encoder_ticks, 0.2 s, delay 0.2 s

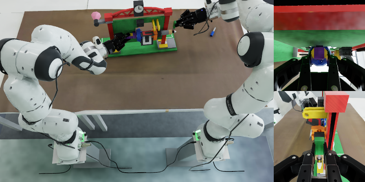R joints -29 17 25 -110 62 98 -124, 571 -221 230, -9 93 -35, 100 9 -1, 17. L joints -12 7 -14 -142 -142 117 73, 537 62 166, 57 -82 -3, 1 -3 100, 34. Camera -249 16 1089, 42 0 -91, -2 -100 -1
1719,2236,2328,797,2757,3161,633,17,1910,2131,1894,434,432,3374,2880,34

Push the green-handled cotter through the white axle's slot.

1723,2243,2326,802,2752,3162,629,0,1910,2135,1894,435,431,3373,2883,0
